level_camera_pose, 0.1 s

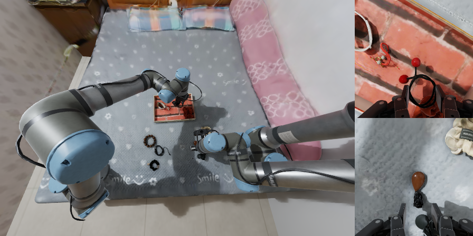R 160 708 45, 0 100 0, 99 0 14, 44. L 39 697 376, 0 100 1, 81 0 59, 44. Camera 766, 2 94 35, 100 -2 0
R540677261500600500599500514044 L510674344500600501581500559044

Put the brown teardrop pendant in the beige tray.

R540681261500600500599500515044 L510678344500600501581500559005
